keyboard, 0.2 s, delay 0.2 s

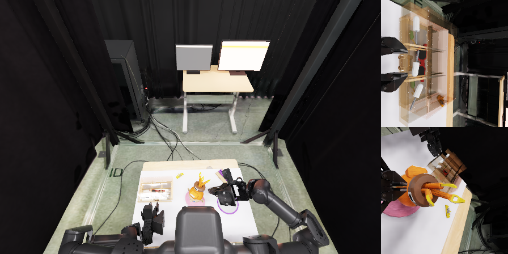R 145 1005 405, -76 61 24, 57 43 70, 0. L -212 1123 361, -4 47 88, 100 0 4, 32. Camera 1211, 2 73 68, 100 -2 0

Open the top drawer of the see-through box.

L> d1 s11 x12
